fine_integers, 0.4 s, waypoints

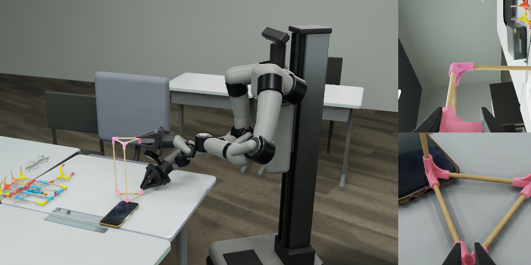R 558 11 29, 80 47 -38, 47 -88 -9, 8. L 564 -16 210, 96 -28 0, 4 13 -99, 24. Base. Camera 736 1606 832, -23 -91 -34, -97 24 0
55835,1055,2888,-23063,-5107,-15028,833,56447,-1583,21005,-9398,14594,-13202,2362,0,0,0

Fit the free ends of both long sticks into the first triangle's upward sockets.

55825,1053,2841,-23073,-5106,-15015,4542,56358,-1651,21329,-9577,14910,-12994,0,-1,-1,3
